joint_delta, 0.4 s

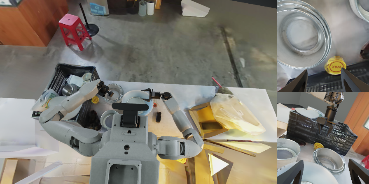R joints -9 -41 25 107 -29 13 59, 469 -59 314, 2 100 -2, 93 -1 35, 68. L joints 43 64 -58 -110 -21 16 82, 506 291 220, 6 -2 -100, -90 43 -7, 49. Camera -128 -48 1467, 47 2 -88, 5 -100 1

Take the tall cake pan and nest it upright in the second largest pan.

R500500500500500500500502 L516509494491510509510501
